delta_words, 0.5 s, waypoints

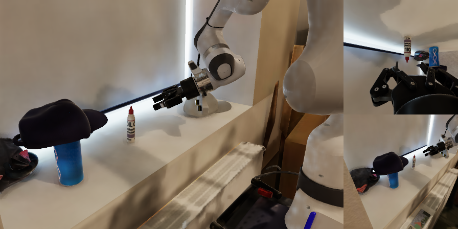R -63 351 1032, -91 41 -5, 6 1 -100, 75. Camera 497, 0 35 94, 100 0 0

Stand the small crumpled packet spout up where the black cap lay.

R right 5 up 2 near 4 tipnear 1 ccw 1 close 1
